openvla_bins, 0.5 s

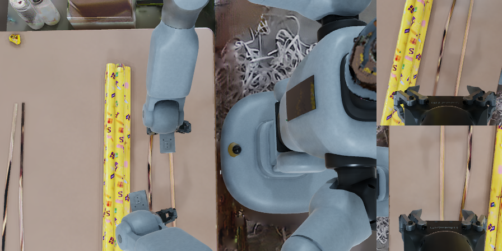R -58 20 1307, 0 16 99, -100 5 -1, 86. L -104 260 1200, -1 8 100, 98 -22 3, 101. Camera 1361, 0 -17 -99

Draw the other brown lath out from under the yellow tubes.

129 122 114 127 128 129 255 128 128 128 128 128 128 255
